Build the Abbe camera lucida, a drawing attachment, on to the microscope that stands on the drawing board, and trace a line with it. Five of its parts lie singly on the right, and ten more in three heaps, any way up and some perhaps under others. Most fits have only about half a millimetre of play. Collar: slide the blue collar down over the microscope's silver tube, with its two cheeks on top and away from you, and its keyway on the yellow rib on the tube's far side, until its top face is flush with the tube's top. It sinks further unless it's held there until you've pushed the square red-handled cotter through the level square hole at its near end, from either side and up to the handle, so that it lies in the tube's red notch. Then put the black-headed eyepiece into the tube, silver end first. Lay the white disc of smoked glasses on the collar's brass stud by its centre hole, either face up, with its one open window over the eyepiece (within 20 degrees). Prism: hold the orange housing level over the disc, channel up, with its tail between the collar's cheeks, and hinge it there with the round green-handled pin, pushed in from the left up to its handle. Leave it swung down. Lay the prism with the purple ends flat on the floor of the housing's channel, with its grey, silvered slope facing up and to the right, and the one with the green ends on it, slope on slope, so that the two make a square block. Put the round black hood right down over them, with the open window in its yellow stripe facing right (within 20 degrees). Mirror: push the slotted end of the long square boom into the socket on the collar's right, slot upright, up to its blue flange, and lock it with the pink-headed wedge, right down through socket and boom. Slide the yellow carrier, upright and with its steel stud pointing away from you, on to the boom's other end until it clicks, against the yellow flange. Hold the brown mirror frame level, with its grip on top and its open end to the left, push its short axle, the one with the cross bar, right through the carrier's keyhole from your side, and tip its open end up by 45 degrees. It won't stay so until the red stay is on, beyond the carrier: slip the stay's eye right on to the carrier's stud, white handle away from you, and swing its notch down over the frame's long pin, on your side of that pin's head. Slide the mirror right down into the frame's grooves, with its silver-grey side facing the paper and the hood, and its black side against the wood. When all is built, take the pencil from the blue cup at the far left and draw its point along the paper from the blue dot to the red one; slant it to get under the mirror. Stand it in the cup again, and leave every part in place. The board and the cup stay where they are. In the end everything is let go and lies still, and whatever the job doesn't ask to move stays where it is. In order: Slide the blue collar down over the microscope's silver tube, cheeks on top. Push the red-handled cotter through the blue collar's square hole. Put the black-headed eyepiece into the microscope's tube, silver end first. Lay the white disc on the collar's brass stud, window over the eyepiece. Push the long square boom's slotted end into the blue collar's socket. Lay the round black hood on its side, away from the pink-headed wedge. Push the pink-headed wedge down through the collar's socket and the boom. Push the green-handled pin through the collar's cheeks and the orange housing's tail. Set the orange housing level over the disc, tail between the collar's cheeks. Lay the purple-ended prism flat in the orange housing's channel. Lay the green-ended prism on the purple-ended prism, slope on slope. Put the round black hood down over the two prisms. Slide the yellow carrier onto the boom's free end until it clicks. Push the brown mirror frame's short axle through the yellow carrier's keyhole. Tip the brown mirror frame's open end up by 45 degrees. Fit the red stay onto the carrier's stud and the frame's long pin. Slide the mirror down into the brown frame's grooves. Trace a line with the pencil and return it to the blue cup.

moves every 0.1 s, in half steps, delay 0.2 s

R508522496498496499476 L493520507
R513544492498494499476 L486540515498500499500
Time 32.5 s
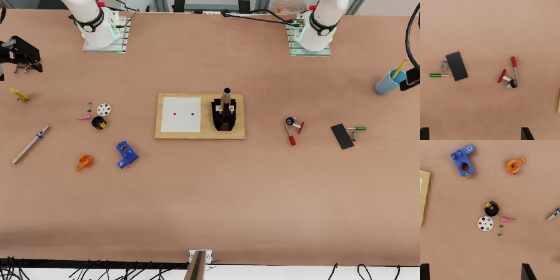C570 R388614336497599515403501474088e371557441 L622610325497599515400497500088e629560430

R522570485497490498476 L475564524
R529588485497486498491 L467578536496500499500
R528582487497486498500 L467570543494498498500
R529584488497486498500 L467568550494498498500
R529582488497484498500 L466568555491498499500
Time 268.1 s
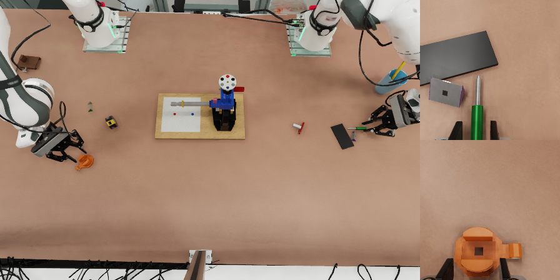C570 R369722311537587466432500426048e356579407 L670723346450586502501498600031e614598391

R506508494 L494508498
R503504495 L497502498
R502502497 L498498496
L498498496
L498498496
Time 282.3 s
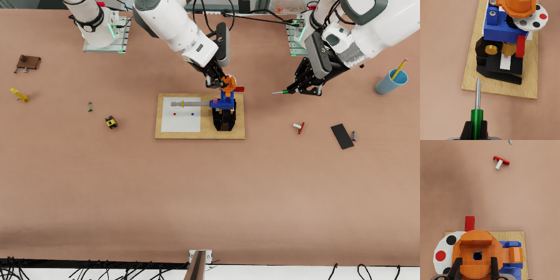C570 R514660361551586498498499400031e392566430 L567657353451587495488499599012e578572471

R507480504
R507484504
R507482504
R507480504
R507480504
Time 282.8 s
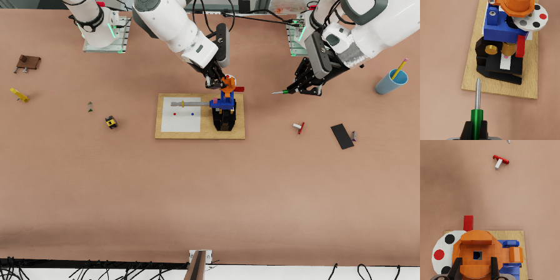C570 R514660360550586498498499400031e392566430 L567657353451587495488499599012e578572471

R507480504
R505480503
R503484502
R500488500
R497494501
R496496502
R496498502
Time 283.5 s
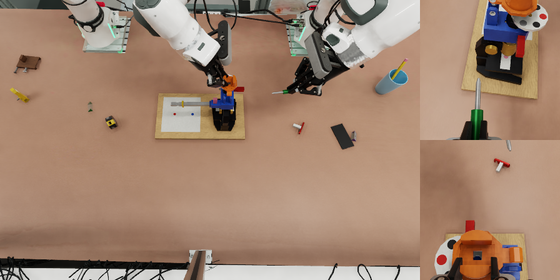C570 R515658360551586499498500400031e392566430 L567657353451587495488499599012e578572471

R496498502
R496498502
R496498502
R496498502
R496500502
R496500502
R496502502
R496502502
R496502502
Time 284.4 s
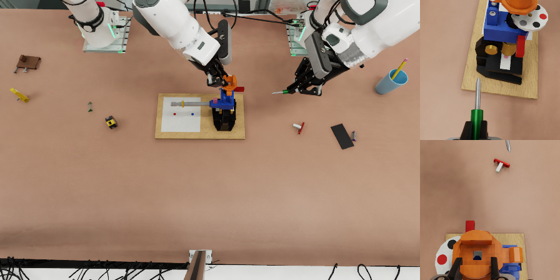C570 R515658360550586499498500400031e392566430 L567657353451587495488499599012e578572471

R496504502
R499504502
R499506502
R500506500502500501490
R501506498
R501506498
R503506499
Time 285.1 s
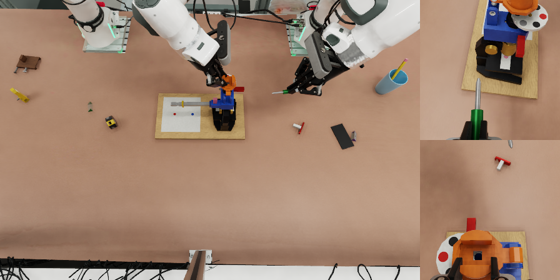C570 R514659361550587499498500400031e392566430 L567657353451587495488499599012e578572471

R504506501
R506506499
R506504499
R504504498
R504504498
R504504498
R504504498
R504504498
R504504498
R505502496
R505500496
R505500496
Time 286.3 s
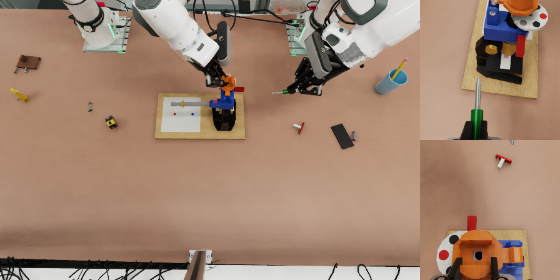C570 R514660361549587500498501400031e392566430 L568657353451587495488499599012e578572471

R505498496
R505496496
R505496496
R505498496
R505498496
R505500496
R504502498
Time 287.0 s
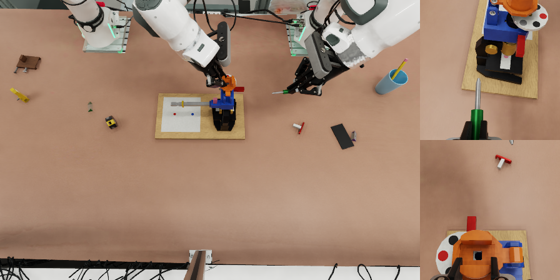C570 R514659361550587500498501400031e392566430 L568657353451587495488499599012e578572471

R504502498
R504502498
R501502498
R501502498
R501504498
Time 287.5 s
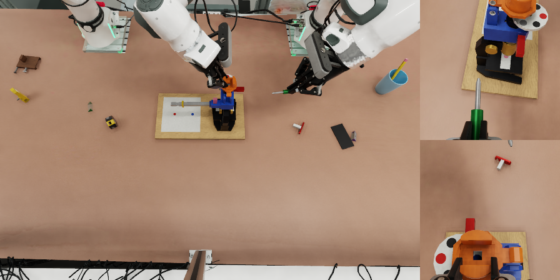C570 R515660361550587500499500400031e393566429 L568657353451587495488499599012e578572471

R500504500
R500506500
R497508501
R497510501
R497512501
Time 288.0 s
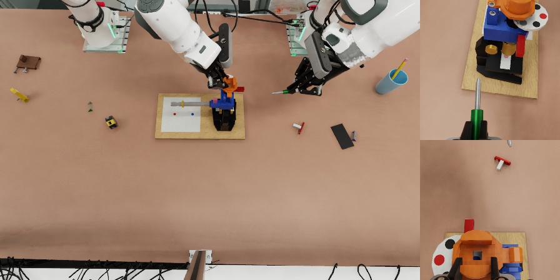C570 R516660360550587499499500400031e393567429 L568657353451587495488499599012e578572471

R496512502
R496512502
R496512502
R496512502
R496512502
R496512502
R496512502
R496512502
R496512502
R496512502
R496512502
R496512502
R496512502
R496506502
R497500501
R496490502
R495482504
R492474504
R488466507503498499490
R488470507
R488474507
R488478507
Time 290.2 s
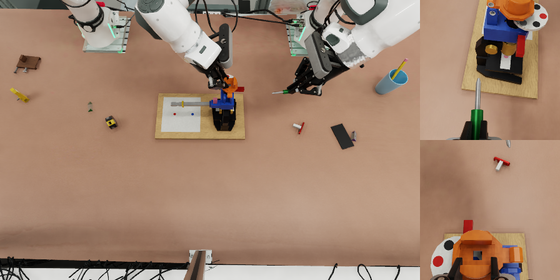C570 R516660360550586499498500400031e393567429 L568657353451587495488499599012e578572471

R488482507
R488482507
R488482507
R488482507
R488482507
R488482507
R491482506
R496484507
R500488507
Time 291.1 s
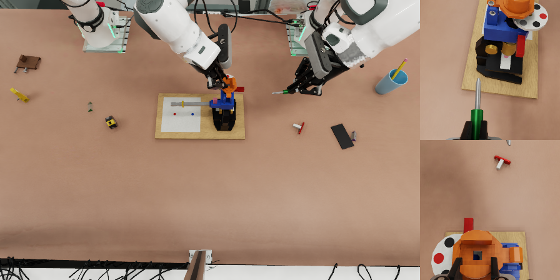C570 R515660360550587500499501400031e393567429 L568657353451587495488499599012e578572471

R502494508
R501500506
R498504503
R498504499
hold
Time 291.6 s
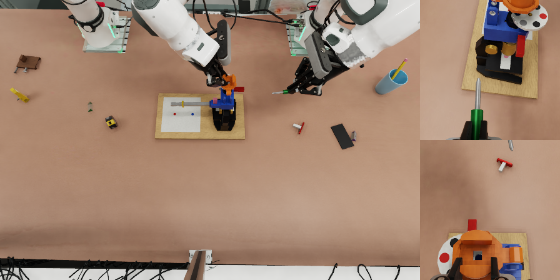C570 R515658361550586501499501400031e392566430 L568657353451587495488499599012e578572471

hold
hold
hold
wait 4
R501502498
R501504498
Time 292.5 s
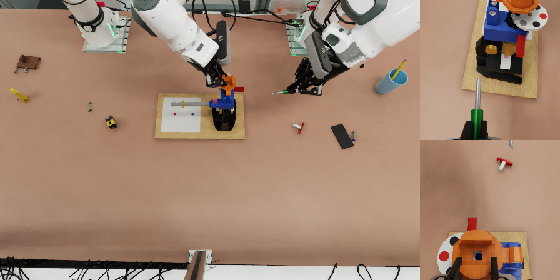C570 R514658361550586501499501400031e392566430 L567657353451587495488499599012e578572471

R502506501
R502508501
R502510501500502500490
R503510499
R503510499
R503508499
R503506499
R503504499
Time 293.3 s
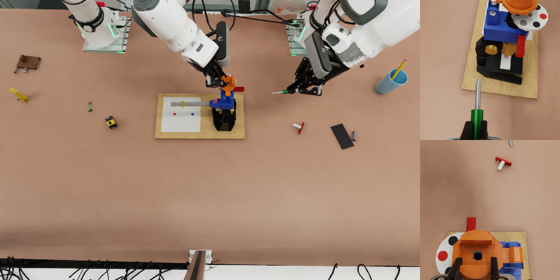C570 R514659361551586500499501400031e392566430 L567657352451587495488499599012e578572471

R504504501
R504504501
R503504499
R504504501
R504504501
R506504499
R506502499
R504502498
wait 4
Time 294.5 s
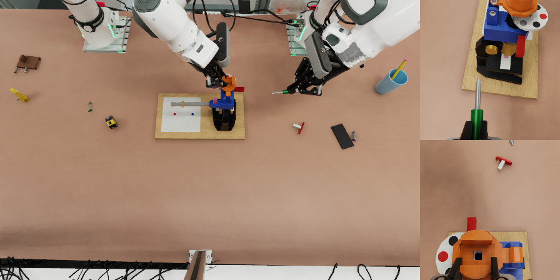C570 R514660361551586500498501400031e392566430 L567657352451587495488499599012e578572471

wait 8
R499500502
R499502502
hold
R499504502
R499506502
R499508502
R497508501
R497508501
R497508501
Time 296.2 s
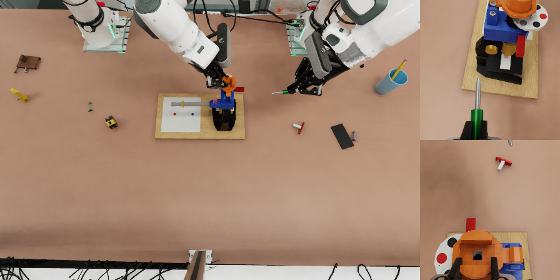C570 R515660361551586500498501400031e393566429 L567657353451587495488499599012e578572471

R497510501
R497508501
R498506499
R498504499
hold
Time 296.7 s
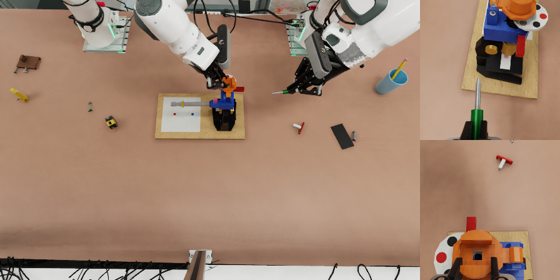C570 R515661361550586501498502400031e393567429 L567657353451587495488499599012e578572471

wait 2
R498504499
R498508499
R498512499496500499490
R497516501
R496516502
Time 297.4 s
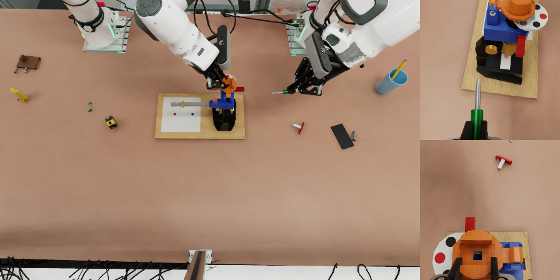C570 R515662361551586500498502400031e393567429 L567657353451587495488499599012e578572471

R498516503
R496512502
R496508502
R496504502
R496502502
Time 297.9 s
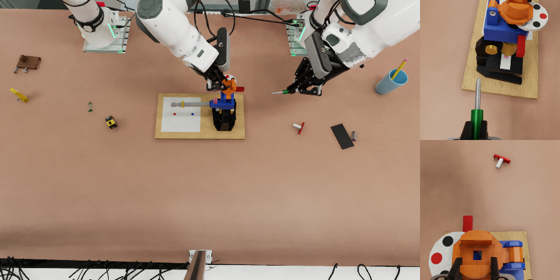C570 R515664360551586499497501400031e393567428 L567657353451587495488499599012e578572471

R496502502
R496502502
R496502502
hold
hold
hold
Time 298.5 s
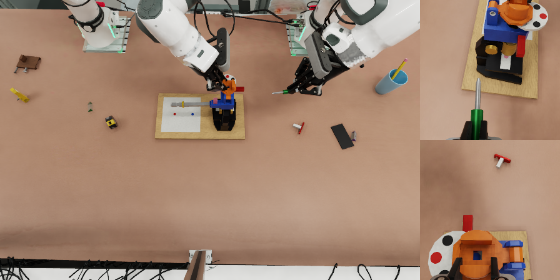C570 R515664361551586499498500400031e393567428 L567657353451587495488499599012e578572471

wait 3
L478508500500504500490
L458516499
L432526498500510500490
L413530493501512498490
L422522487499510497490
L423516483498510499490
L428510479500506500490e510488471
L432508479502504501490e513486470
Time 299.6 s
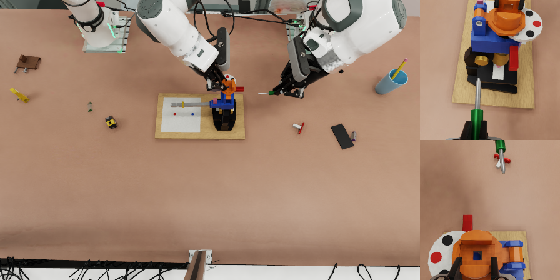C570 R515664361551586499498500400031e393567428 L556663354451587499495498600012e576574470

L434502480
L440496482502502504490
L446490484
L453488484
L457486486
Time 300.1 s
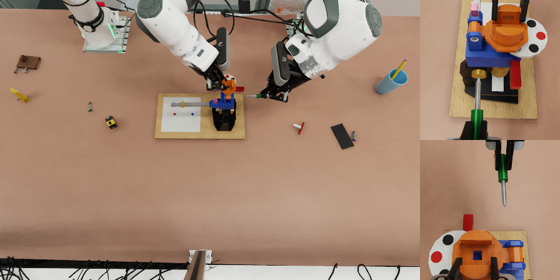C570 R515664361551586499498500400031e393567428 L547666354453588501499498600012e575575469

L461486486
L463486487
L464486486
L466486487
L467486485
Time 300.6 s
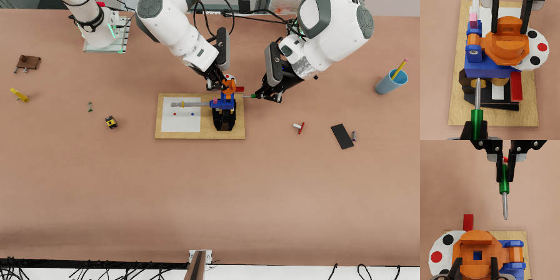C570 R515664361551586499498500400031e393567428 L543667353453588501500498600012e575575468

L471486486
L476486486
L477486487
L480486487
L482488491
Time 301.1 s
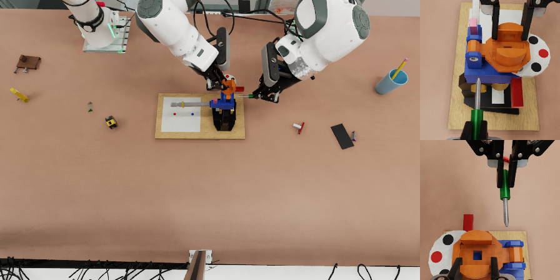C570 R515664361551586499498500400031e393567428 L540666353453588501500498600012e574575468

L487492494
L494496498
hold
L503502502
L505504503
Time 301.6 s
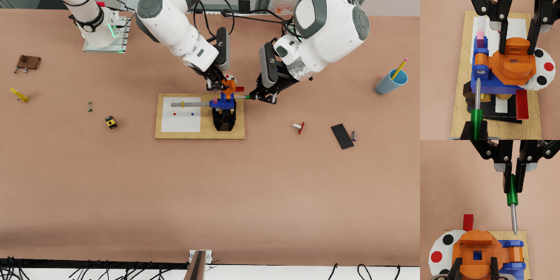C570 R515664361551586499498500400031e393567428 L537664351450587501498498600012e576574466

L506504502
L506504502
L506504502
L506504502
L506502502
L504502501
